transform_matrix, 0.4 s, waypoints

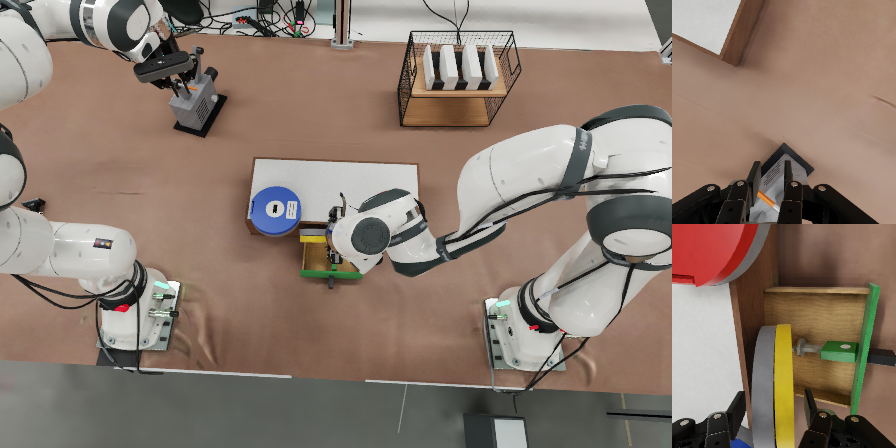R 146 12 131, 33 25 -91, -94 -1 -34, 58. L 467 415 296, -1 0 -100, -44 90 0, 26. Camera -248 -16 1116, 40 1 -92, 5 -100 1
right matrix: 0.094 -0.939 0.330 0.146 -0.969 -0.009 0.248 0.012 -0.230 -0.343 -0.911 0.131; gripper: 0.058
left matrix: -0.898 -0.440 -0.005 0.467 -0.440 0.898 -0.001 0.415 0.005 0.002 -1.000 0.296; gripper: 0.026

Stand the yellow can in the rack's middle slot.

right matrix: 0.089 -0.941 0.326 0.144 -0.966 -0.002 0.258 0.012 -0.242 -0.338 -0.910 0.133; gripper: 0.000
left matrix: -0.903 -0.430 -0.005 0.468 -0.430 0.903 0.002 0.415 0.004 0.004 -1.000 0.296
